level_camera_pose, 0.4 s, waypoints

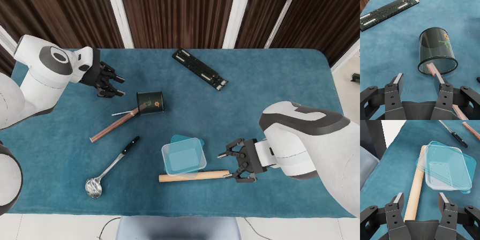R 147 768 182, -70 71 -7, -24 -14 96, 53. L -222 750 475, 66 75 8, 13 -1 -99, 48. Camera 868, 0 91 41, 100 0 0
R537692296430571493476486596053 L444687369566575508513499401048

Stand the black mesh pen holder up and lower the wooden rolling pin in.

R539694293429571495485492599054 L444687369565575508513499401048
